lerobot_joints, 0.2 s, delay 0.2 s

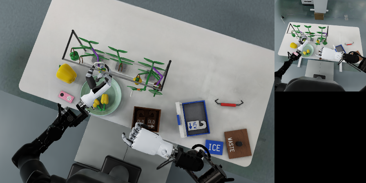R joints 67 -49 22 114 -114 -20 22, 263 14 366, -9 71 -70, -9 70 71, 49, tips -27 110 188, -31 180 207, -38 125 157, -59 130 148, -79 136 140. L joints -7 19 -64 -91 -105 1 14, 490 239 235, 90 43 2, 43 -90 1, 41, tips 9 109 197, 11 184 203, 23 127 151, 45 133 146, 66 138 140. Camera 279 -9 1560, 12 5 -99, 35 -94 0
{"right_j1.pos": 66.7, "right_j2.pos": -48.9, "right_j3.pos": 22.3, "right_j4.pos": 114.2, "right_j5.pos": -114.2, "right_j6.pos": -20.2, "right_j7.pos": 21.8, "right_grip.pos": 51, "right_thumb_x.pos": -27.0, "right_thumb_y.pos": 110.4, "right_thumb_z.pos": 188.3, "right_index_x.pos": -30.8, "right_index_y.pos": 179.7, "right_index_z.pos": 206.8, "right_middle_x.pos": -38.2, "right_middle_y.pos": 124.8, "right_middle_z.pos": 157.0, "right_ring_x.pos": -58.6, "right_ring_y.pos": 130.3, "right_ring_z.pos": 148.2, "right_little_x.pos": -78.9, "right_little_y.pos": 136.2, "right_little_z.pos": 140.0, "left_j1.pos": -7.2, "left_j2.pos": 19.3, "left_j3.pos": -64.0, "left_j4.pos": -90.9, "left_j5.pos": -105.2, "left_j6.pos": 0.8, "left_j7.pos": 14.0, "left_grip.pos": 44, "left_thumb_x.pos": 9.2, "left_thumb_y.pos": 109.4, "left_thumb_z.pos": 196.7, "left_index_x.pos": 11.0, "left_index_y.pos": 184.0, "left_index_z.pos": 202.9, "left_middle_x.pos": 22.9, "left_middle_y.pos": 127.2, "left_middle_z.pos": 150.7, "left_ring_x.pos": 44.6, "left_ring_y.pos": 133.0, "left_ring_z.pos": 145.6, "left_little_x.pos": 65.9, "left_little_y.pos": 137.7, "left_little_z.pos": 140.3}

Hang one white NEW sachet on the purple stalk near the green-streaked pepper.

{"right_j1.pos": 66.7, "right_j2.pos": -48.9, "right_j3.pos": 22.3, "right_j4.pos": 114.2, "right_j5.pos": -114.2, "right_j6.pos": -20.2, "right_j7.pos": 21.8, "right_grip.pos": 58, "right_thumb_x.pos": -27.0, "right_thumb_y.pos": 110.6, "right_thumb_z.pos": 188.2, "right_index_x.pos": -30.9, "right_index_y.pos": 179.1, "right_index_z.pos": 206.9, "right_middle_x.pos": -38.2, "right_middle_y.pos": 124.8, "right_middle_z.pos": 157.0, "right_ring_x.pos": -58.6, "right_ring_y.pos": 130.3, "right_ring_z.pos": 148.2, "right_little_x.pos": -78.9, "right_little_y.pos": 136.2, "right_little_z.pos": 139.9, "left_j1.pos": -7.2, "left_j2.pos": 19.3, "left_j3.pos": -63.9, "left_j4.pos": -90.9, "left_j5.pos": -105.2, "left_j6.pos": 0.7, "left_j7.pos": 14.0, "left_grip.pos": 55, "left_thumb_x.pos": 9.2, "left_thumb_y.pos": 109.1, "left_thumb_z.pos": 196.7, "left_index_x.pos": 10.6, "left_index_y.pos": 186.4, "left_index_z.pos": 202.6, "left_middle_x.pos": 22.9, "left_middle_y.pos": 127.2, "left_middle_z.pos": 150.7, "left_ring_x.pos": 44.6, "left_ring_y.pos": 133.0, "left_ring_z.pos": 145.6, "left_little_x.pos": 65.9, "left_little_y.pos": 137.7, "left_little_z.pos": 140.3}
